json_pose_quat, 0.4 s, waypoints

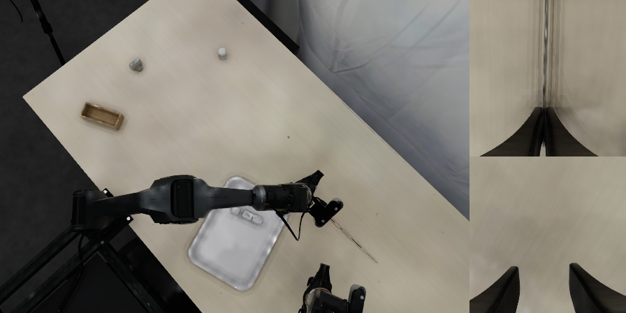R 269 -228 96, 6 -9 -99, -86 -51 0, 39. L 450 -33 22, 35 -10 -93, -94 -3 -35, 1. Camera 221 10 1023, 15 17 -97, 73 -68 0
{"right": {"position": [0.269, -0.228, 0.096], "rotation": [0.025, 0.867, -0.495, 0.047], "gripper": 0.039}, "left": {"position": [0.450, -0.033, 0.022], "rotation": [0.089, -0.699, 0.691, -0.162], "gripper": 0.001}}

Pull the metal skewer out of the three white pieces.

{"right": {"position": [0.270, -0.228, 0.096]}, "left": {"gripper": 0.030}}
